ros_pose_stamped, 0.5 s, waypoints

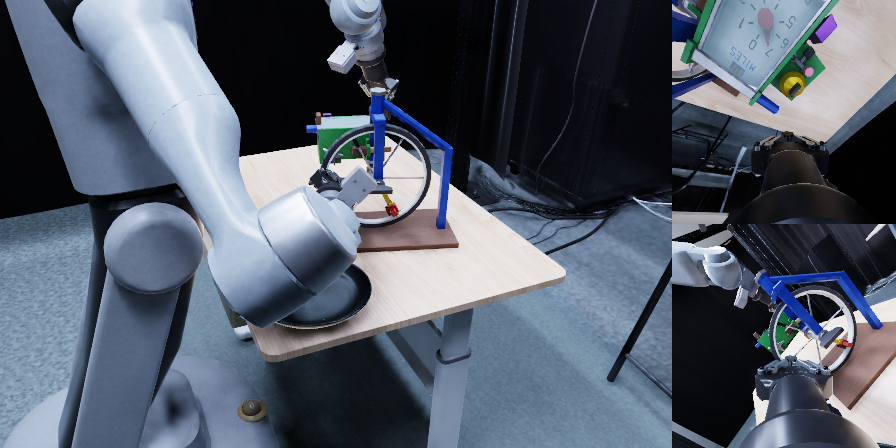R 366 65 145, 41 90 -16, 60 -39 -70, 0. L 570 239 182, 41 25 -88, -43 90 5, 0. Camera -24 -905 628, 33 81 -49, 93 -38 -1
right_pose: {position: {x: 0.3661, y: 0.0655, z: 0.1450}, orientation: {x: -0.748, y: -0.135, z: -0.370, w: 0.534}}
right_gripper: {position: 0.0000}
left_pose: {position: {x: 0.5705, y: 0.2390, z: 0.1821}, orientation: {x: -0.208, y: 0.946, z: 0.079, w: 0.235}}
left_gripper: {position: 0.0000}

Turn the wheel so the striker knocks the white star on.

right_pose: {position: {x: 0.3927, y: 0.0565, z: 0.0757}, orientation: {x: -0.746, y: -0.151, z: -0.360, w: 0.540}}
left_pose: {position: {x: 0.5703, y: 0.2387, z: 0.1819}, orientation: {x: -0.208, y: 0.946, z: 0.079, w: 0.235}}
